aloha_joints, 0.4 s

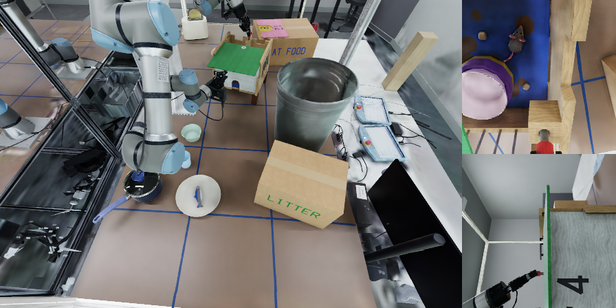R joints 10 -84 133 -188 291 -83, 327 -115 302, 47 88 0, 1 0 -100, 26. L joints -43 -101 -136 -93 -97 -229, 457 286 340, 48 -14 -87, 28 96 0, 18. Camera 413 -1126 991, -3 57 -82, 100 5 0
[-0.748, -1.766, -2.372, -1.615, -1.693, -4.001, 0.21, 0.181, -1.469, 2.321, -3.280, 5.086, -1.456, 0.30]

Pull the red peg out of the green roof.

[-0.724, -1.744, -2.350, -1.659, -1.673, -4.014, 0.00, 0.181, -1.469, 2.321, -3.280, 5.086, -1.456, 0.30]
